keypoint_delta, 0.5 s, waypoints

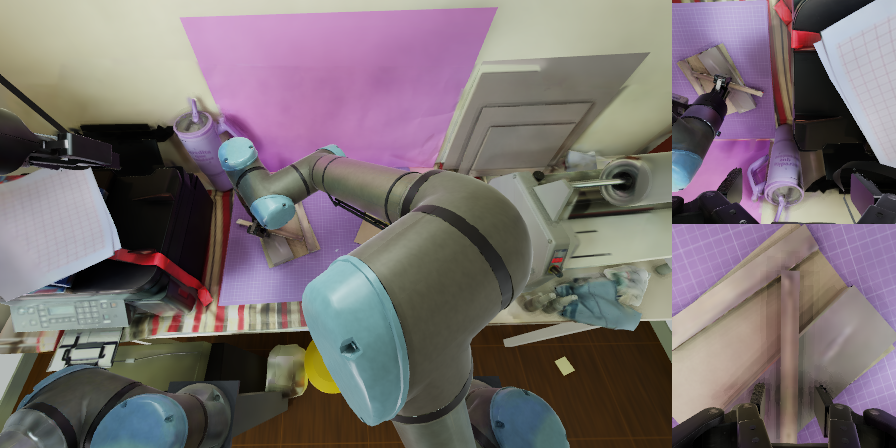R -201 737 405, -1 100 0, -30 0 -95, 42. L -384 334 298, -1 86 50, -100 0 -2, 87. Camera 779, 0 87 49, 100 0 0

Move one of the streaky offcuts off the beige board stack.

R500508500502501505499501496
